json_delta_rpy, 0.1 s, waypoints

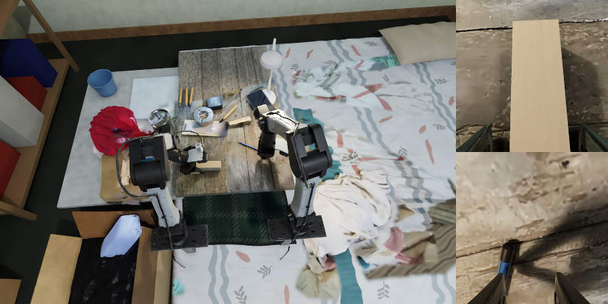R 316 -146 28, -2 0 -100, -97 24 2, 36. L 290 129 17, -3 -67 -74, -100 7 -3, 62. Camera -181 30 986, 48 -2 -88, -8 -100 -2

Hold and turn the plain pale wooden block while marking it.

{"right": {"position": {"x": 34.5, "y": 30.4, "z": 29.6}, "rotation": {"roll": 0.2, "pitch": -0.8, "yaw": 0.3}, "grip": 0.36}, "left": {"position": {"x": -2.2, "y": 6.6, "z": 1.8}, "rotation": {"roll": -0.1, "pitch": 1.4, "yaw": 0.1}}}
